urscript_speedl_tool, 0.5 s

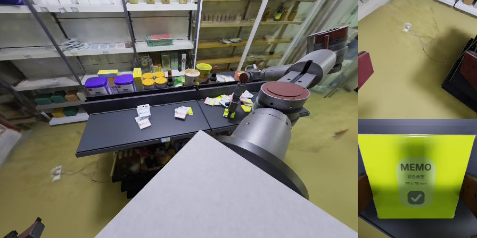R 413 672 680, 2 100 -1, 42 0 91, 76. L -707 792 -6, -58 65 48, 64 1 77, 84. Base. Head -49 49. Camera 700, 1 74 67, 100 -2 0

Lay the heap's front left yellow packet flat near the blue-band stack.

speedl(in_tool([0.001, 0.000, -0.053, 0.00, 0.00, 0.00]), a=5) # right
rq_move(53) # right
speedl(in_tool([0.000, 0.000, 0.000, 0.00, 0.00, 0.00]), a=5) # left
rq_move(0) # left
set_base([0.000, 0.000, 0.000])
set_head([0.00, 0.00])
